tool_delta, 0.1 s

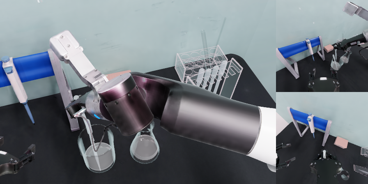R -137 554 401, -47 70 54, 75 0 66, 10. L -265 575 296, 22 51 83, 97 0 -26, 68. Camera 799, 0 79 61, 100 0 0

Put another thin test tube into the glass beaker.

R473500517500499500498 L500500500500500500501
